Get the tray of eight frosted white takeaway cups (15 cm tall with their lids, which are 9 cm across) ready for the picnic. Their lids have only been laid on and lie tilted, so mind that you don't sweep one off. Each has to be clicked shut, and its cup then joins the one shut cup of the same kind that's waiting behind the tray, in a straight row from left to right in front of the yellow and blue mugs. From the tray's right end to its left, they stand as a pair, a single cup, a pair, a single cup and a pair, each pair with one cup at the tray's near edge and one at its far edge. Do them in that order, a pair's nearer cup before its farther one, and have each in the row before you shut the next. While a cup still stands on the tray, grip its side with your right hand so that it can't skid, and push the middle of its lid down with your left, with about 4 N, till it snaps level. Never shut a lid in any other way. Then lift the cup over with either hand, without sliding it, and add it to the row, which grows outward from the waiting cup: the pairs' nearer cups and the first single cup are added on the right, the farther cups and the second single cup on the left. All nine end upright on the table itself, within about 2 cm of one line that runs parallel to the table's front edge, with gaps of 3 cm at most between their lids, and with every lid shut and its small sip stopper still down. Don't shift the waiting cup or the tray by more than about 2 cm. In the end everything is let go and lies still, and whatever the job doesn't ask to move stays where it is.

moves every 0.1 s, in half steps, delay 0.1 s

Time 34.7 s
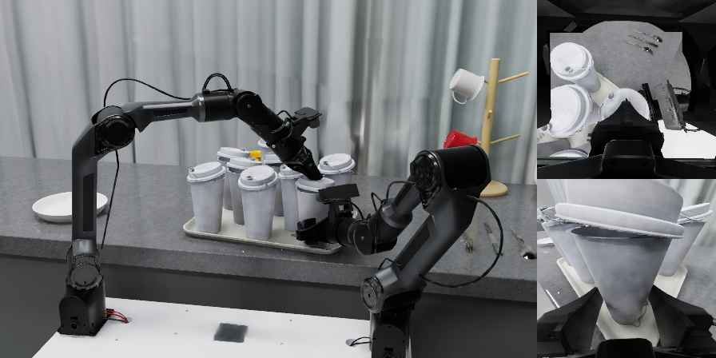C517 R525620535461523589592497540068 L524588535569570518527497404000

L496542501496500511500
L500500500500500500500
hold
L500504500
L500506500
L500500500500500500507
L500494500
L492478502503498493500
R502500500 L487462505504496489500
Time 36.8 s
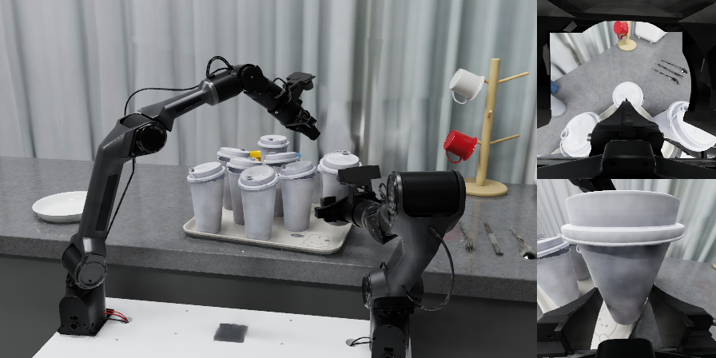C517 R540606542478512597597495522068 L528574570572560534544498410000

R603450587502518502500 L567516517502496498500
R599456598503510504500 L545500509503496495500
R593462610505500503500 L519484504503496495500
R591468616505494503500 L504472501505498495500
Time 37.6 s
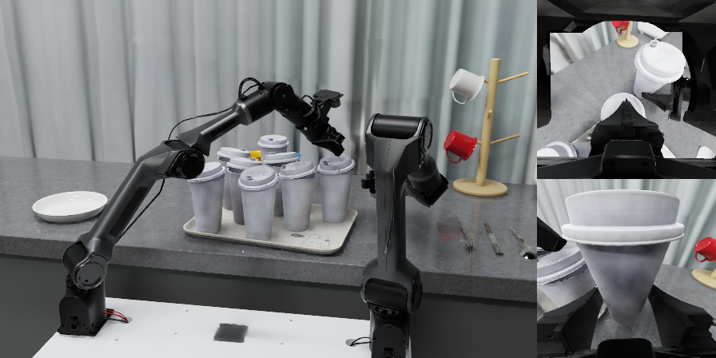C517 R569603575480518596598494521068 L541583574570562535546498411000

R508472631506466501500 L493468497505500495500
R486472633508460500500 L496470499505500493500
R463470630508458500500 L498478500505500495500
R448466627509460502500 L500486500
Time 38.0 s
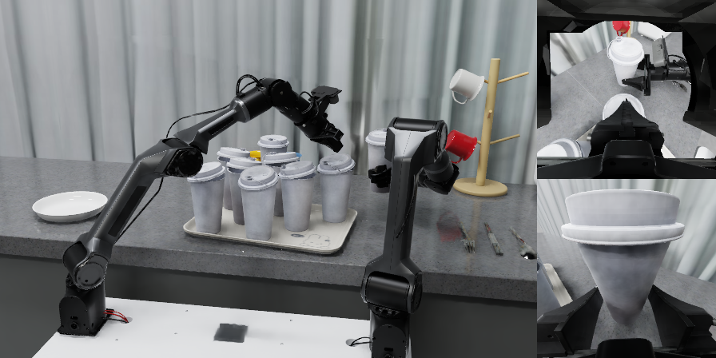C517 R571608599457521588589493545068 L541580574572560536546498411000

R429460614509468502500 L502496502
R417454606511474502500 L502504502
R400448593513482504500
R389442586513488504500 L502506500
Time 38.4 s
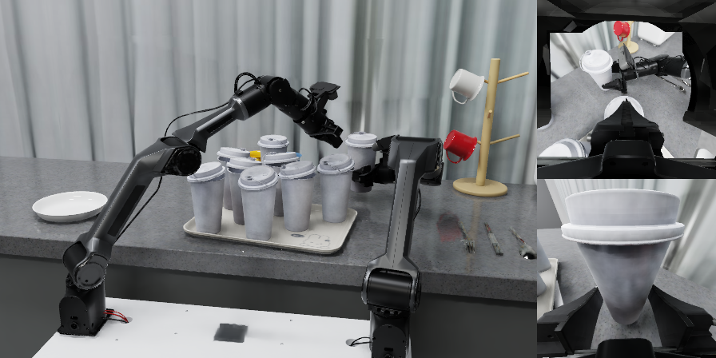C517 R561614614441523577579494562068 L540579574572559537546499411000

R385436580513496505500 L502506500
R390430581513500505500 L500506502
R409424573515506505500 L500504502
R427418566515508505500
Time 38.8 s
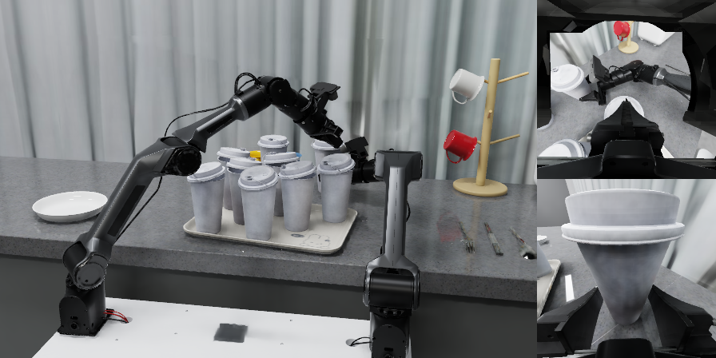C517 R538619626431525568569495572068 L541579574572559537546499411000

R455412552517512505500
R476406544518512507500
R494404532518514507500
R505404525518516509500
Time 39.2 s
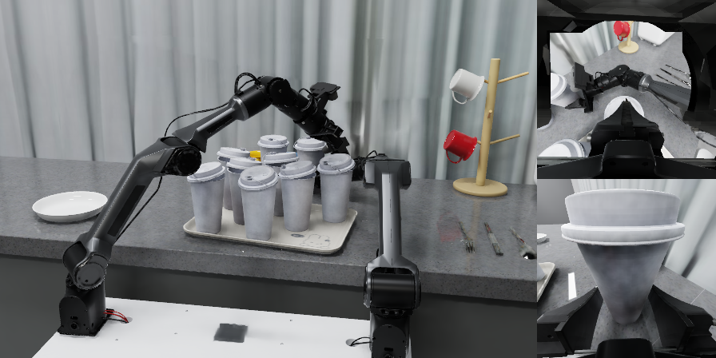C517 R530620630430526566567494574068 L541579574572559537546499411000

R508404521518516509500
R508404521518516509500
R510404520518516509500
R508404521518516509500
R508408519516514507500
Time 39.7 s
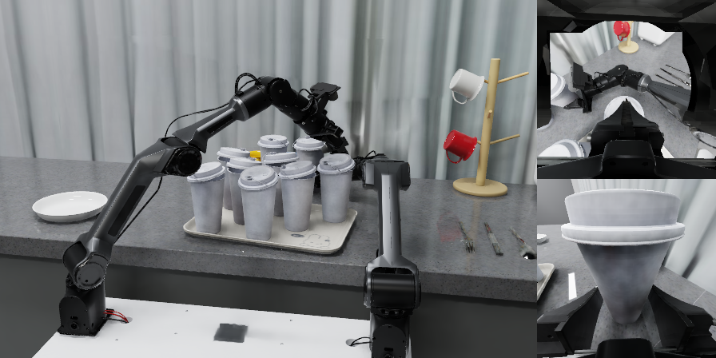C517 R530619631430526567568494573068 L541579574572559537546499411000

R507420513513512505500
R505444507509508504500
R503474504505504503500
hold
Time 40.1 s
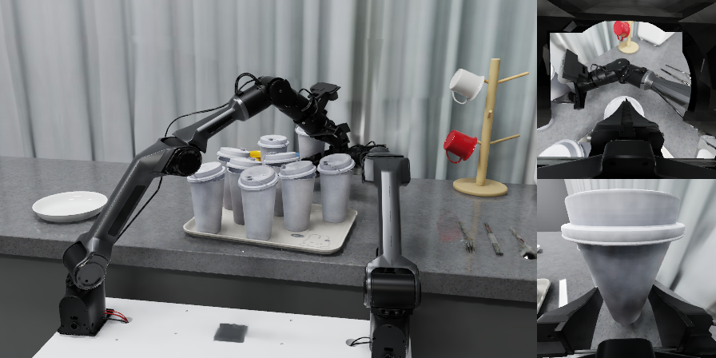C517 R531609633433519572572491569068 L541579574572559537546499411000

R502506500
R500508500
R500506500
R500506500
R500506500
R500506500
R500506500
R500506500
R500506500
R500504500
R500504500
R500504500
R500504500
hold
R498510500
R496516501498500500500
R492526502496498501500
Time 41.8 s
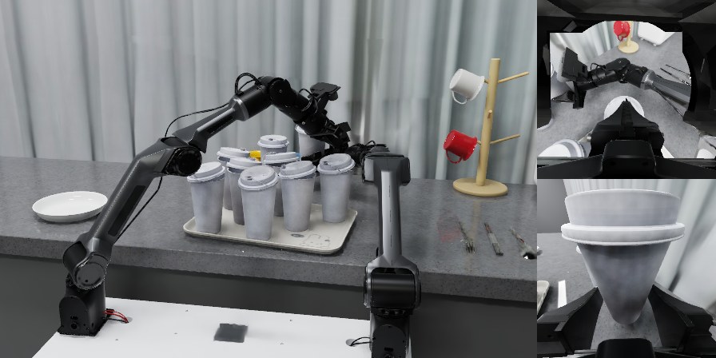C517 R531609634434519573572491568068 L541579574572559537546499411000

R491534504494498501500
R489538504492498502500
R487536505492498502500
R489530504494498501500
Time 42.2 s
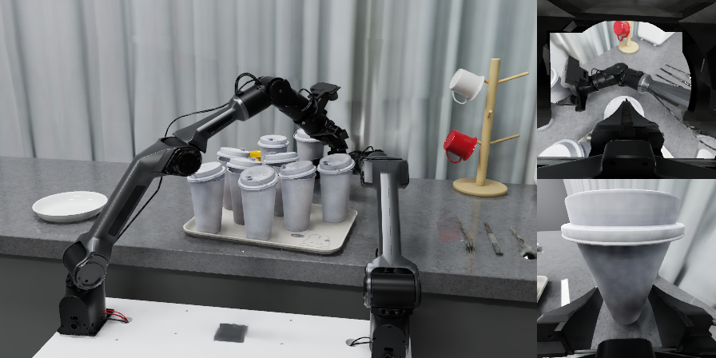C517 R529615634433521571572494569068 L541579574572559537546499411000

R491526504
R495520505498498500500
R497516505498498500500
R498508502
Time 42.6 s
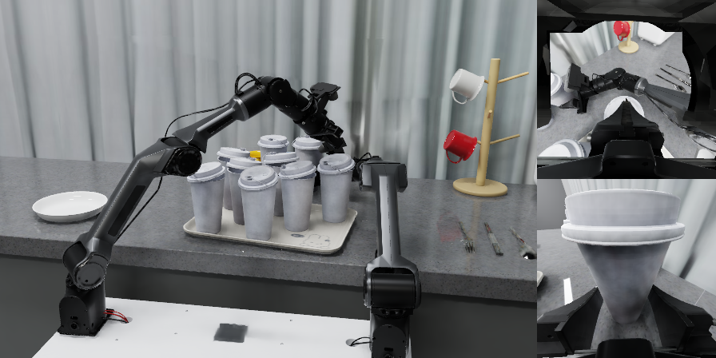C517 R528620634433523571572497569068 L541579574572559537546499411000

R498512500
R498510500
R498510498
R500510498498498498516
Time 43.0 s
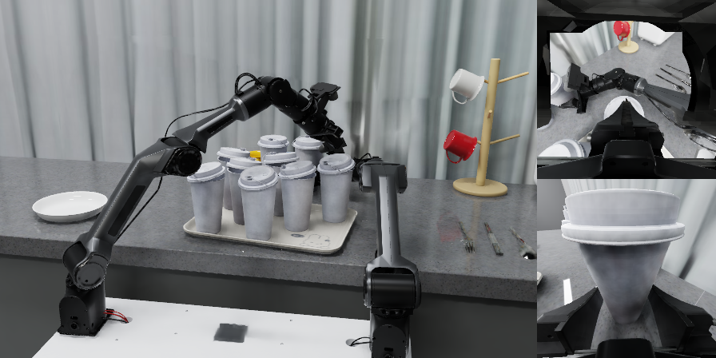C517 R528620635433523571572497569068 L541579574572559537546499411000

R499508496496498499516
R510502488494500499516
R518490478494502501507
R540480464494508501500
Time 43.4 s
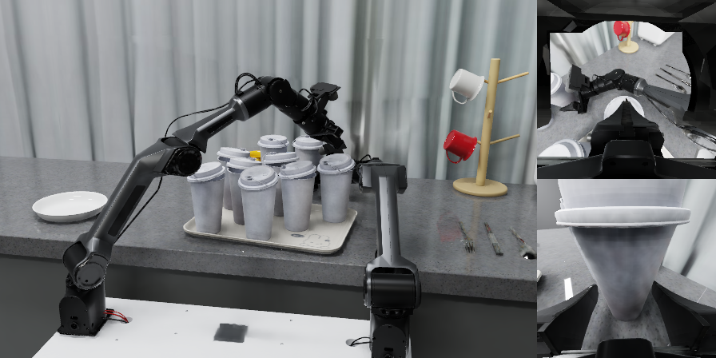C517 R529623634433525570572499569087 L541579574572559537546499411000

R560464455496512501500
R589458447498520500500
R609460442498526500500
R628472438500530502500
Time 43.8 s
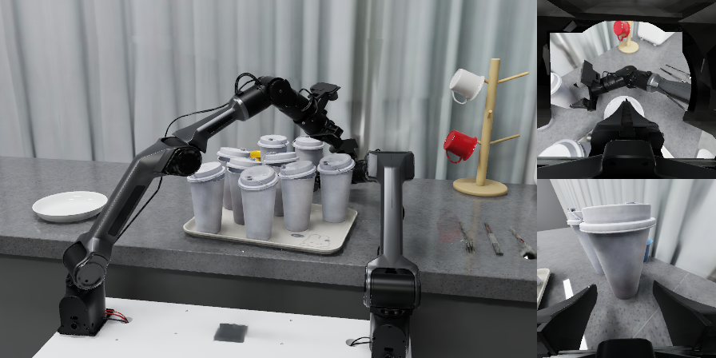C517 R538619626439528574578502563089 L541579574572559537546499411000

R640480437502534502500
R646486434504534499500
R645488428504532499500
R628490415504528497500
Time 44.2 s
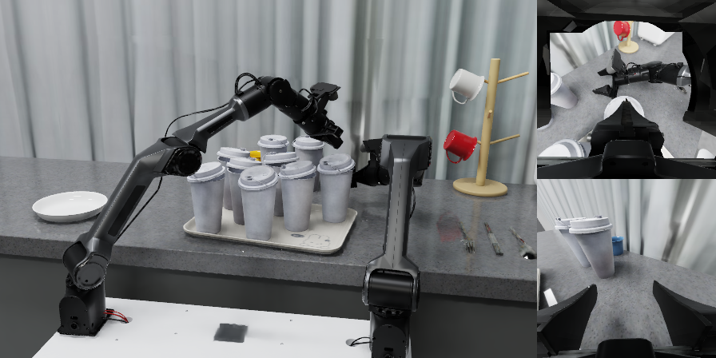C517 R564616614458528586590502543089 L541579574572559537546499411000

R611490404502522498500
R573492387499514496500
R542494375497508496500
R495498362498502498500
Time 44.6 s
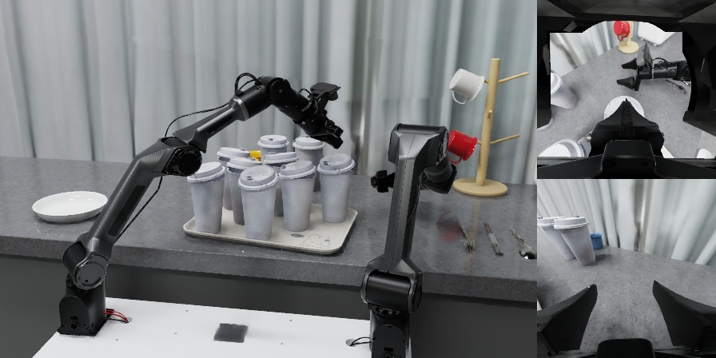C517 R581614597474531591596499528089 L541579574572559537546499411000

R465504356498498500500
R432512365502492502500
R414518375505488503500
R390524400509480506500
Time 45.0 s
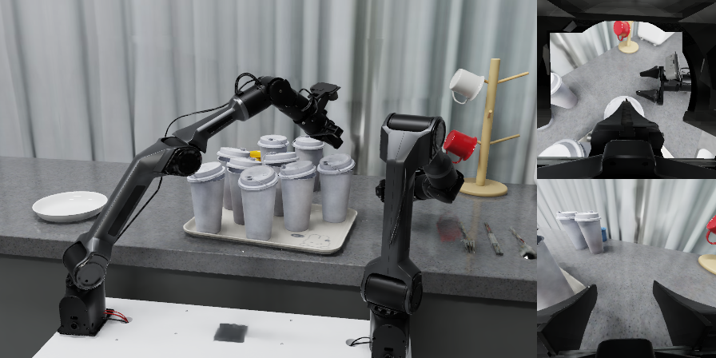C517 R577614577477533592597497525089 L541579574572559537546499411000

R378526418512476508500
R377526445514472509500
R380522461515470511500
R407516476513474512500
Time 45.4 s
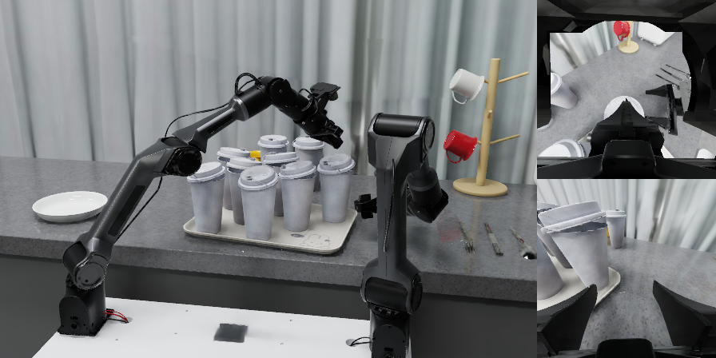C517 R559618563470529591594495533089 L541579574572559537546499411000

R427510484511478512500
R453504491508484511500
R466502495504486511500
R473502495504488509500
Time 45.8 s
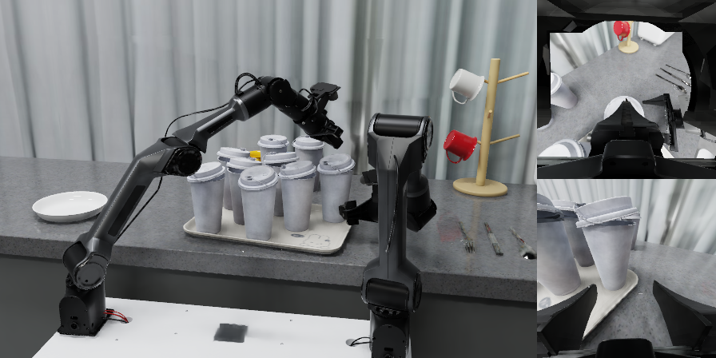C517 R553619562466526590593494537089 L541579574572559537546499411000

R473502495502486510500
R475502495502486510500
R476504495502488510500
R477504496502488510500
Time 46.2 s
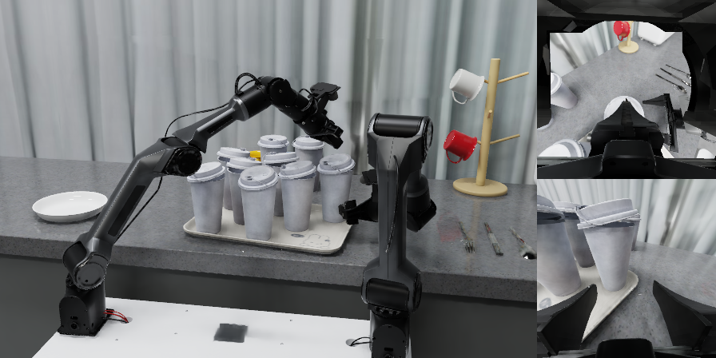C517 R553619562465525590593494537089 L541579574572559537546499411000

R481504496502490508500
R487502496501494506500
R491500498
hold
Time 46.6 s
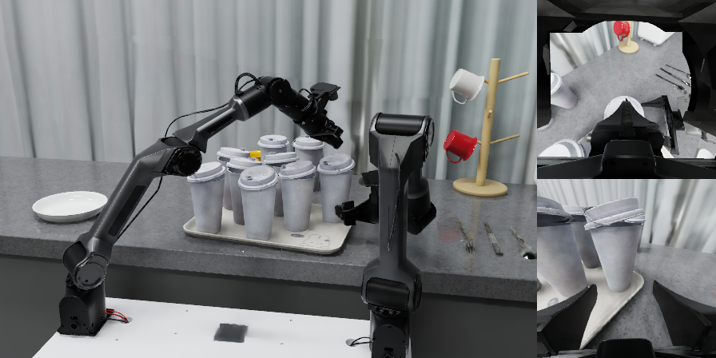C517 R550619562461523589591498541089 L541579574572559537546499411000

hold
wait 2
R495502507500496500500 L500500500500500500490
R488502513500494500500
R477502529500488500500
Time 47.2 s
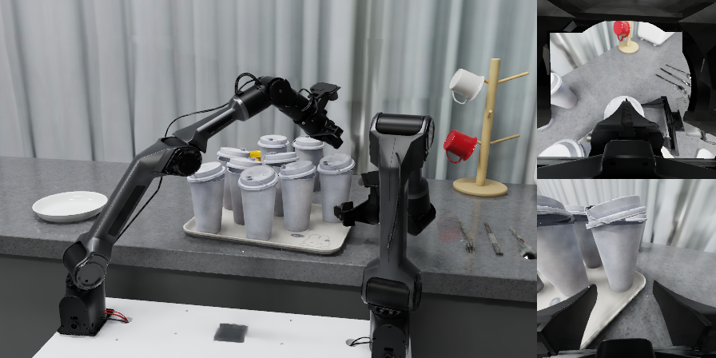C517 R549620562460523588591499542089 L541579574572559537546499411000

R470496545504484497500 L500502500
R470494553505484497500 L500506502498500500500
R470492553505484497500 L500510502
R475492548505486497500 L500516502497500505500
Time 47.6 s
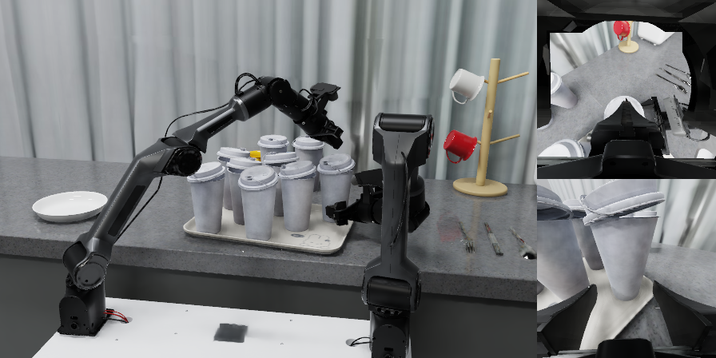C517 R544621567452523584587499550089 L541579574572559537546499411000

R478490545507488496500 L501524504497500505500
R486488533505492497500 L500520502
R492486522505496497500 L500520502497500505500
R498486513 L500504502
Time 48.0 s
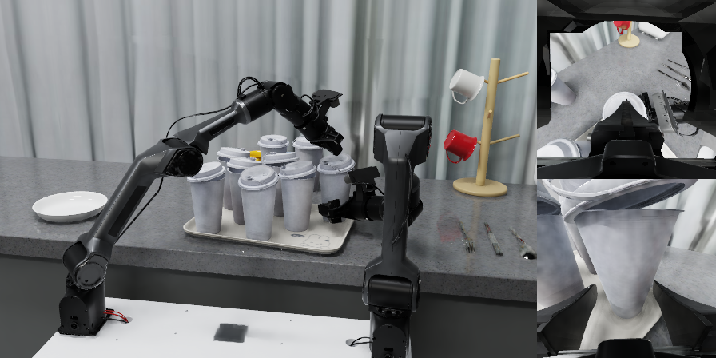C517 R540622574446522581583498556089 L541585574569563535546498411000

R502488508 L500492502
R503492504502500498481 L498496500
R502494502502500498481
R502496502502500498481
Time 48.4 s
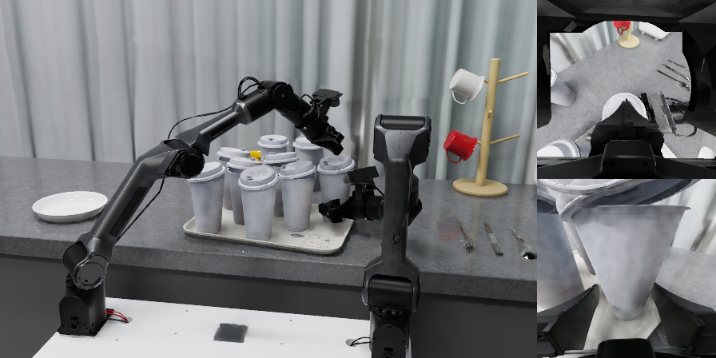C517 R540622574446523581583498556071 L541583574570562536546498411000

R502498502500500500490
R502496502502500498495
R502496502
R502496502
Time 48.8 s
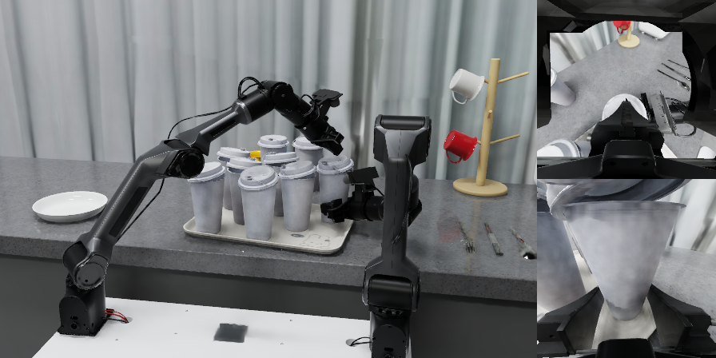C517 R540623574445523581583499556065 L541583574570562535546499411000

R502496502500502498506
R502496502
R502496502
R504496501
R502496502
R502496502
R502496502
R502496502
hold
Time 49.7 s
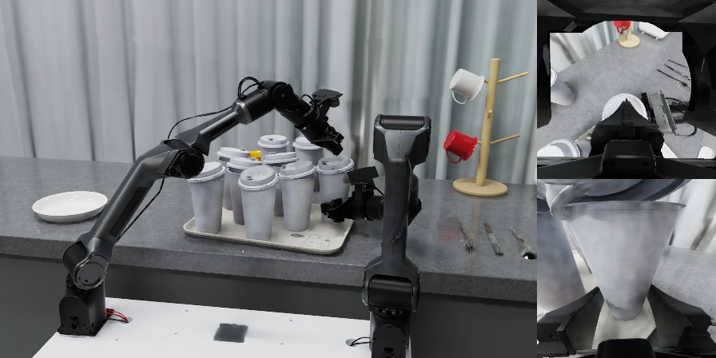C517 R540623574446524581583499556065 L541583574570562535546499411000

hold
L500506498
L498512498496500503500
L498512498496500503500
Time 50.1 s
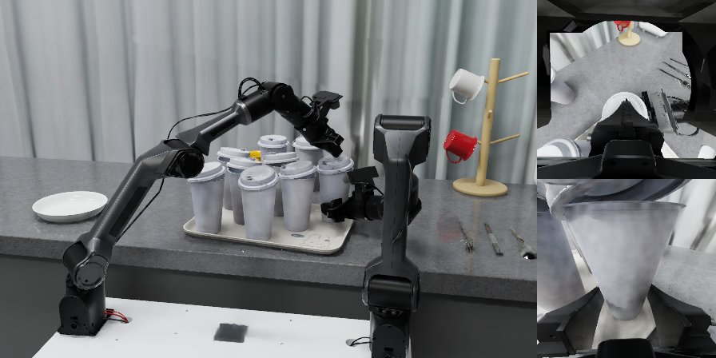C517 R540623574446524581583498556065 L540585574569564535546498411000

L498494498
L500498498500500500500
L500506498498500502500
L500504498
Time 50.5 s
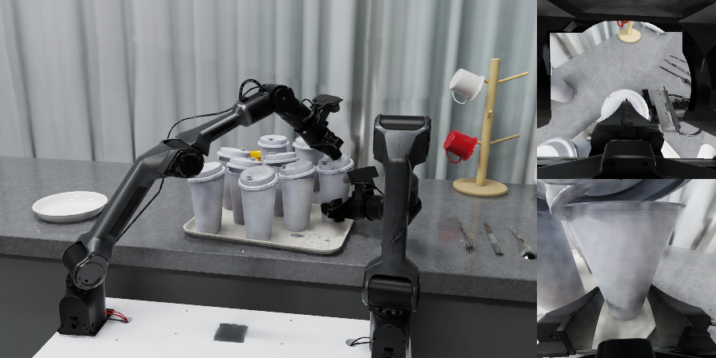C517 R540623574446524581583498556065 L540587574568565534546498411000

L500510498
L500510498498500502500
L500510498
L500514498499500504500
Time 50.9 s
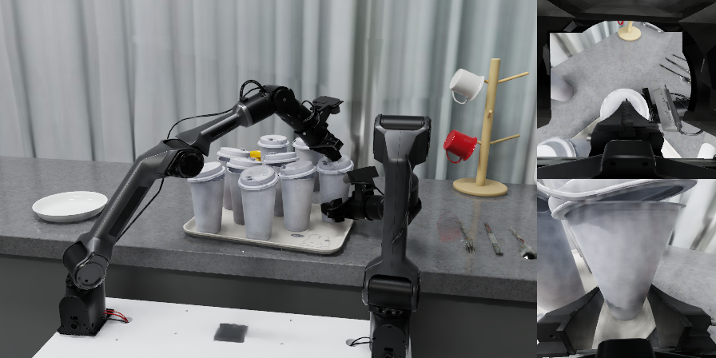C517 R540623574446524581583498556065 L540588574567566534546498411000

L500520498497500505500
L500518498497500505500
L499524496495500507500
L497530496496500509500
L497530496496500509500
L497534496494500509500
L497540495494500511500
L497542495494500511500
L497546495492500512500
L497542495492500512500
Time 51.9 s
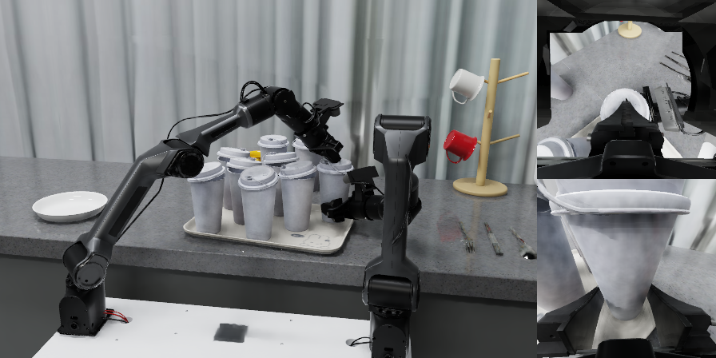C517 R540623574446524581583498556065 L540589574567567533547498412000

L497544495492500512500
L495548495493500514500
L495554495491500514500
L495554495491500514500
L495560493491500516500
L500500500500500500500
hold
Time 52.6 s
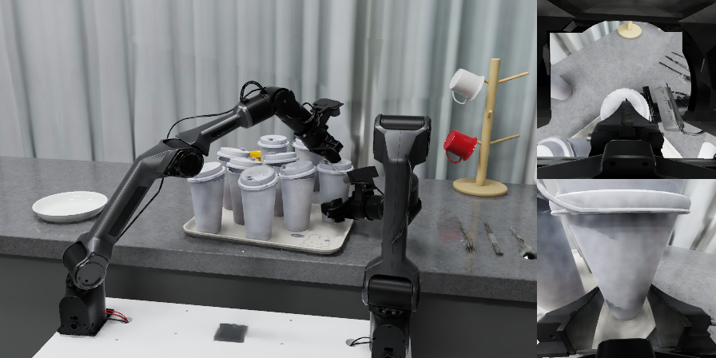C517 R540623574446524581583498556065 L540589574567567533547498412000

L500508500
L500508500
L500502500500500500507
R502500500 L500496500
L493482495502504498500
L486466493503508495500
R498494500502498500500 L467444480505516493521
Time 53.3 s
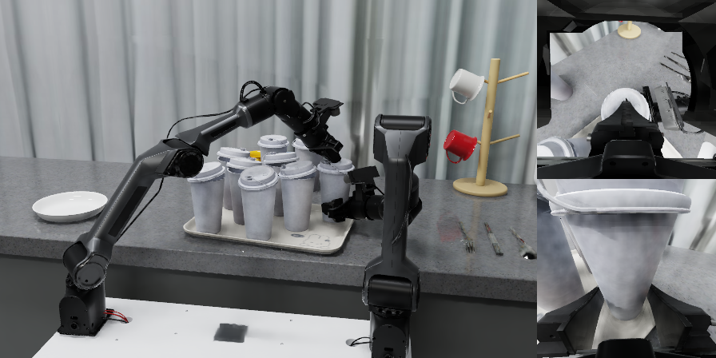C517 R541622574446523581583498556065 L539589574567567532545498411000

R498488500504498497500 L453420471506524491521
R498474498507500496500 L444410464505534487540
R497464496511500494500 L441410461505540487528
R499454496511498494500 L447440468503540485540
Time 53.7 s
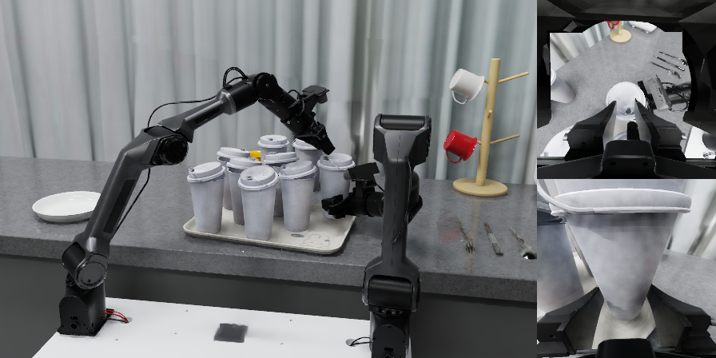C517 R540618574446520582583494556065 L530577570574563522531498405046

R500450498509498496500 L456466474499540486530
R500446498500494498500 L478498494498538482533
R500446498492490500500 L496516511497534476519
R502450500484488501500 L508528521495530475509
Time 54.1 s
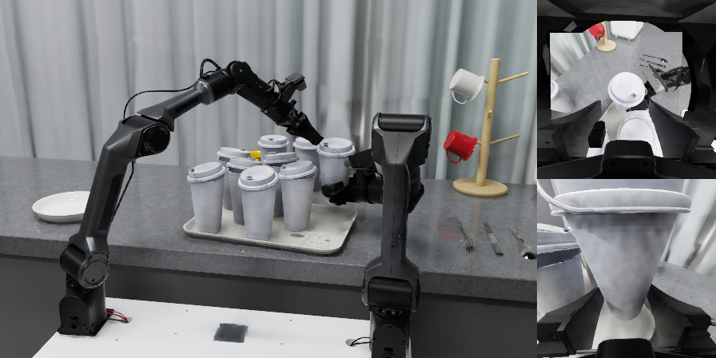C517 R540609574444516581581491558065 L524574570581558509513497401087

R504460499480490502500 L516528527495526473500
R504474501482494502500 L518520521493520477500
R504484501484498501500 L519518513490516482500
R507496505490502502500 L516510499489510488500
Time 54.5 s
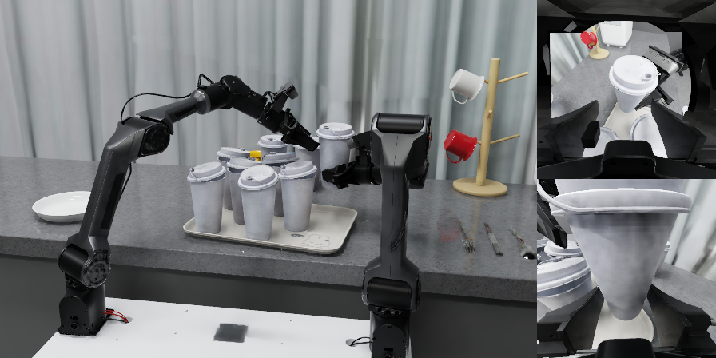C517 R539600573437521575576495565065 L524579576587549500501498400092

R512504508492506502500 L513502491490508492500
R512508510496508501500 L511496485491506494500
R513508512496508501500 L511496484491506494500
R513508512498508500500 L511494484491506494500
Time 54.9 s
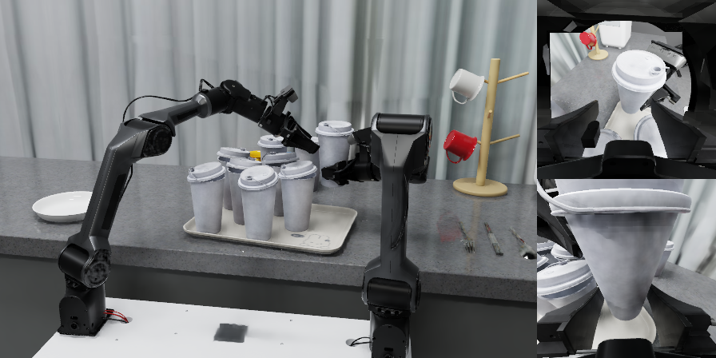C517 R539599572435523573574497567065 L524580577588548498499498400092

R513508512498510500500 L511494484491506494500
R513508512498508498500 L509496486491506494500
R513508512498508498500 L506498489493504495500
R510508508498506500500 L502498489
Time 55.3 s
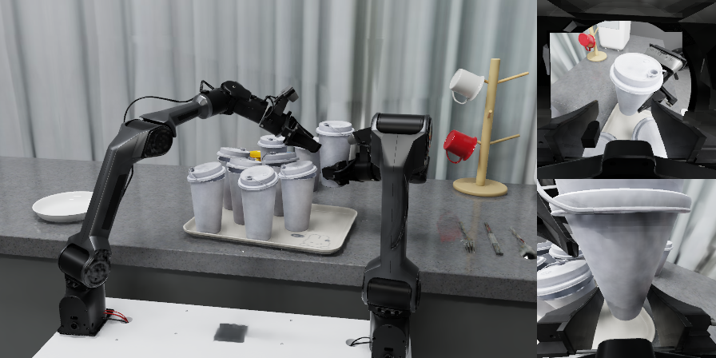C517 R540599573437523574575497566065 L525579576589545496499495400092

R505504505 L501500494
R503504504 L499504494
R500506502 L499504496
R500506500
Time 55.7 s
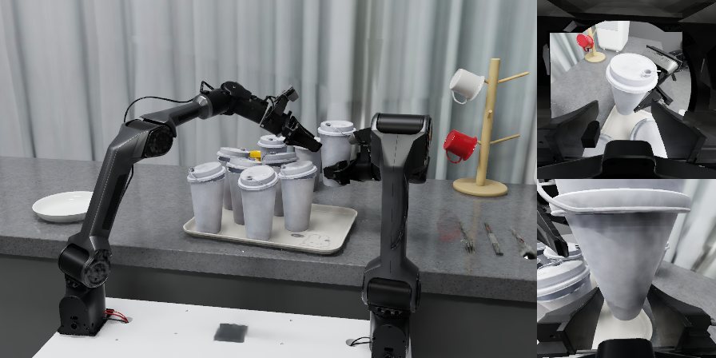C517 R541599574438523575577497564065 L526579575590544495498494400092

R500504500
R498504498
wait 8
L508500498502502500500
L518502496
L536500497505508497500
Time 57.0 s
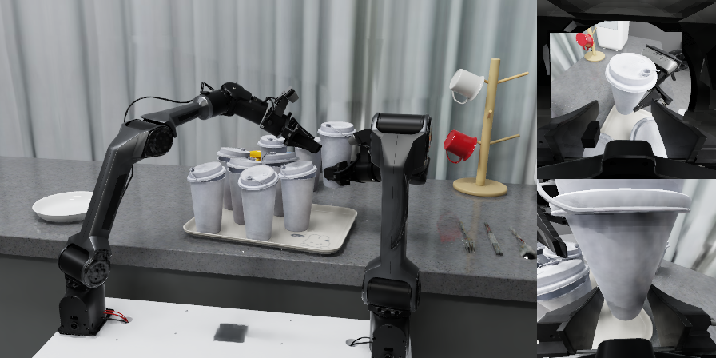C517 R541600574438523575577498564065 L526580575590544495497494400092

L554506495507510495500
L560512496507510495500
L558512496507510495500
L545506499507506495500
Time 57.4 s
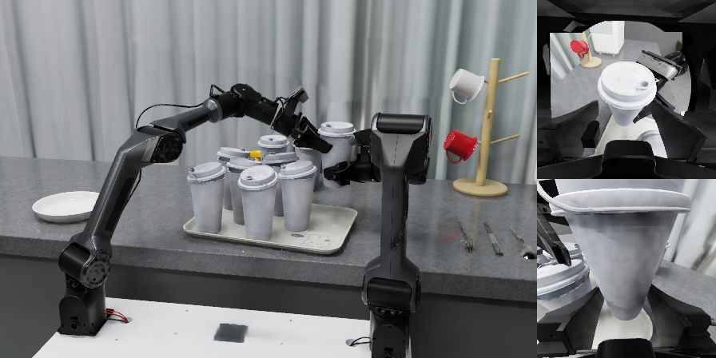C517 R541600574438523575577498564065 L535580574591541491491498400092

L531502502505504495500
L517500503
L509500504
L505502503500498500487
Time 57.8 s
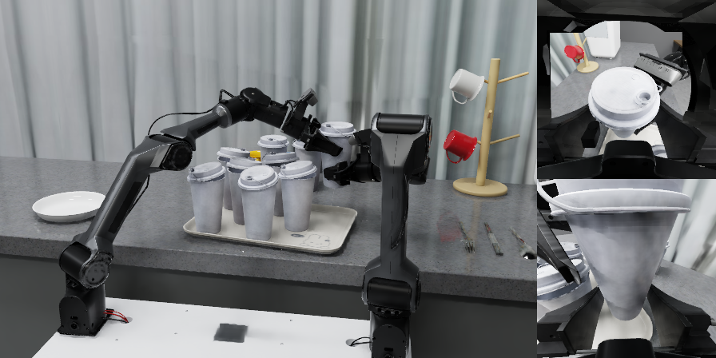C517 R541600574438523575577498564065 L539580574591540489488501401092

L503506504500498500487
L503506505498498502484
L501510506498498502490
L501506504498498502494
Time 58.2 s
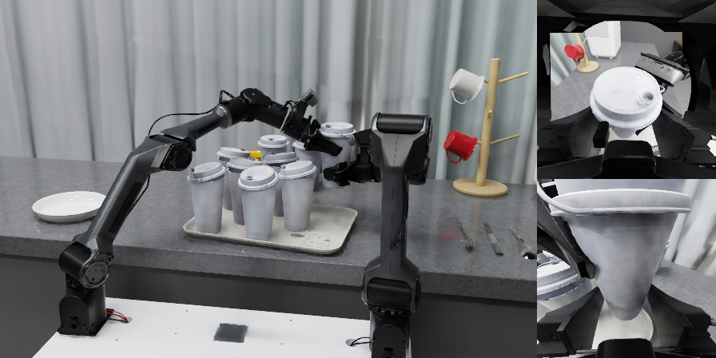C517 R540600574438524575577498564065 L539581574591540490488500401077

L501506504498498500494
L501506504498498500495
L503506504498498502505
L503506504
L501504504
L501504504
